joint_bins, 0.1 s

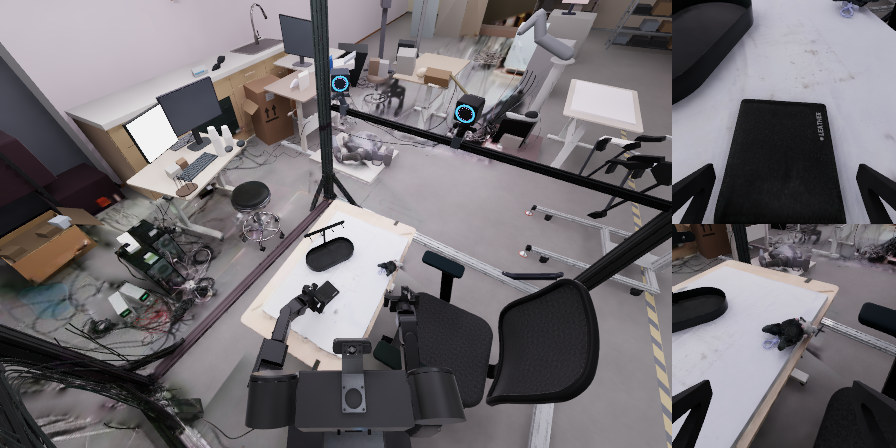R joints 2 5 -2 -114 -4 -1 43, 441 -228 197, 93 -1 -36, -1 -100 0, 99. L joints 18 -17 -15 69 17 -36 -23, 505 128 43, 61 -60 -51, -69 -72 2, 99. Camera -102 25 1276, 66 2 -75, 0 -100 -2

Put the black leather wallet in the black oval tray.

128 128 128 128 128 128 128 253 128 128 128 128 128 128 128 255
